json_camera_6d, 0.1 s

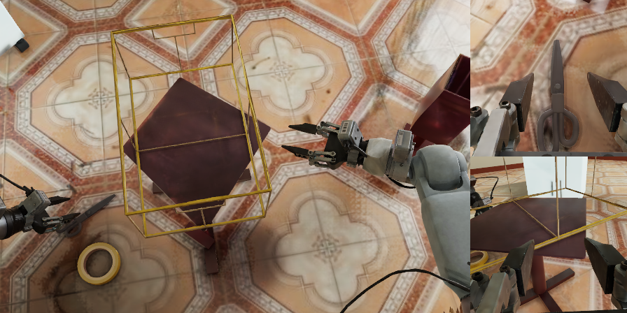R 118 -41 938, -92 -23 32, 35 -86 38, 50. L -420 130 1126, 54 -11 84, 64 70 -32, 50. Camera 1186, 0 -40 -92
{"right": {"position": [0.118, -0.041, 0.938], "rotation": [-0.193, -0.459, -0.867, 0.346, -0.859, 0.377], "gripper": 0.050}, "left": {"position": [-0.420, 0.130, 1.126], "rotation": [0.552, -0.703, -0.449, 0.638, 0.703, -0.315], "gripper": 0.050}}

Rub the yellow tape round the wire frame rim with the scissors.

{"right": {"position": [0.125, -0.046, 0.925], "rotation": [-0.182, -0.449, -0.875, 0.344, -0.862, 0.371], "gripper": 0.051}, "left": {"position": [-0.423, 0.124, 1.115], "rotation": [0.542, -0.702, -0.461, 0.642, 0.700, -0.311], "gripper": 0.051}}
